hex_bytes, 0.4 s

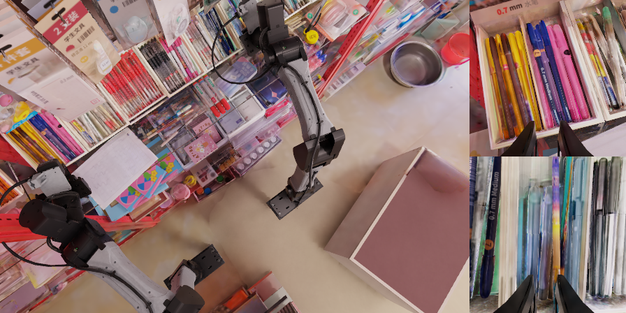R 39 730 554, -36 62 70, 81 -17 56, 17. L -450 702 123, -49 36 80, 87 19 45, 18. Camera 802, 0 98 22, 100 0 0

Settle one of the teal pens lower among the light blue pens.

81B83486B7FE7E6808D38800800800800800800D29
